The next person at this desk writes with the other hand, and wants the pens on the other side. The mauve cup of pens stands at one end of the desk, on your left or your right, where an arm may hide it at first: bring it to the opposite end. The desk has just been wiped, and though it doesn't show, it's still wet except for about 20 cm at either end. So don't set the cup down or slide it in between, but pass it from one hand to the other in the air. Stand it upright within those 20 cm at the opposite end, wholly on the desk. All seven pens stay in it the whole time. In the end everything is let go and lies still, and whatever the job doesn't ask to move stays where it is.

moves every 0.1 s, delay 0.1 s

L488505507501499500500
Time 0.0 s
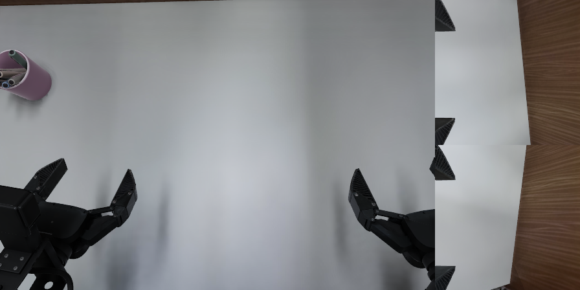C579 R559627268491559580599496514108e589610148 L445630269513561578599500484108e419615151

L475511513502497500500
L477513509
L479513508501498500500e479487493
L474512514503497500500e479486493
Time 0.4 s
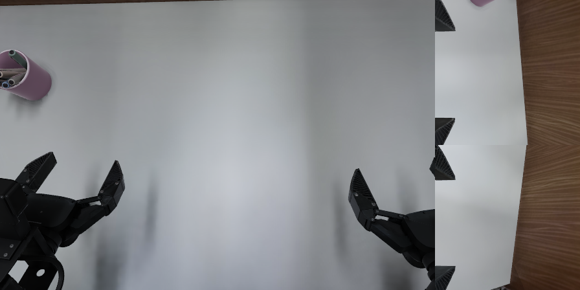C579 R559627268491559580599496514108e589610148 L438633274511559580599500486108e415612149

L468518513501496501500
L471516514502497501500
L470515514503496501500
L471516513502496500500
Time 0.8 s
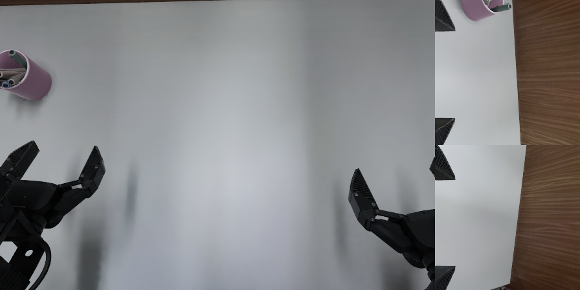C579 R559627268491559580599496514108e589610148 L425638280506555584600502492108e409608148

L472516514502496500500
L470514516503496500500
L471513516503496500500
L470514516503496500500
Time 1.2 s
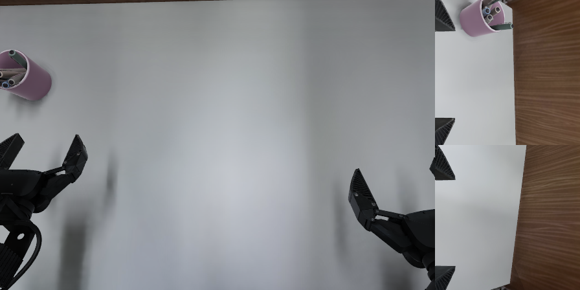C579 R559627268491559580599496514108e589610148 L413644286501551586600502498108e408608149

L472514517504496500500
L471514517504495501500
L472514517504495500500
L473514517504494499500
